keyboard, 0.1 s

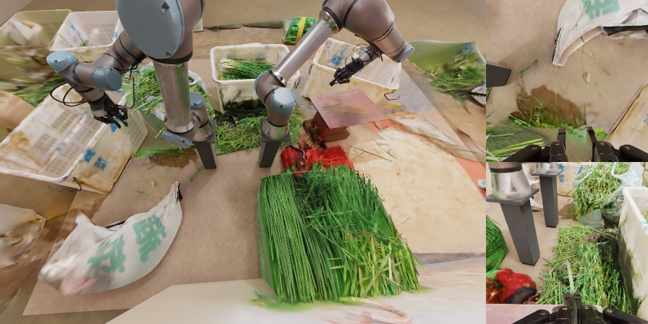R 606 690 960, -71 67 -23, -30 0 95, 5. L -574 634 535, 0 100 0, -91 0 -41, 26. Camera 1147, 2 88 47, 100 -3 0

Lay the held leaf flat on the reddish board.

R> d6 f18 w1 x5 L> a1 f21 s20 q5
